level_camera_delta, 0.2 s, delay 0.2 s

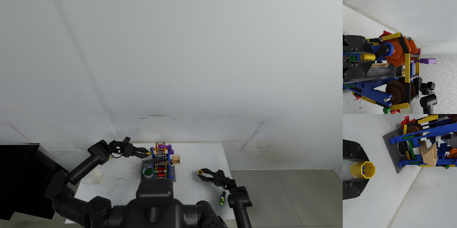R 252 1152 418, -72 51 46, 53 -2 85, 35. L -156 993 497, 87 50 7, 8 0 -100, 16. Camera 1232, 2 74 67, 100 -2 0

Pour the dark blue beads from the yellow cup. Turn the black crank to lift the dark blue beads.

R475441498508483485465 L501487488500501500495
